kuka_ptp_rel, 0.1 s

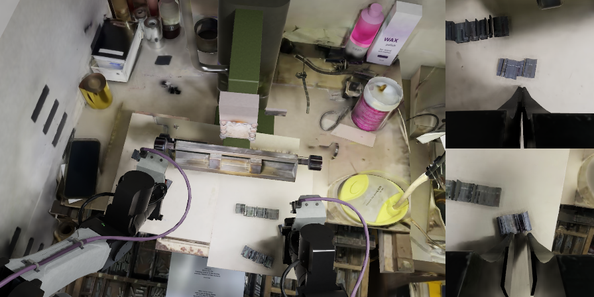R joints 9 47 8 -1 2 1, 233 -196 21, 77 10 -63, 13 -99 1, 16. L joints -24 80 23 17 -9 -7, 301 120 20, 76 -17 -63, -22 -98 -1, 0. Camera 9 -44 901, 43 2 -90, 9 -100 2

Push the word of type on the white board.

R: PTP_REL {A1 -0.06, A2 -0.82, A3 -0.03, A4 -0.79, A5 -0.05, A6 -0.05}
R: GRIP(15.8)
L: PTP_REL {A1 -1.09, A2 0.15, A3 -0.49, A4 0.90, A5 -0.22, A6 -0.22}
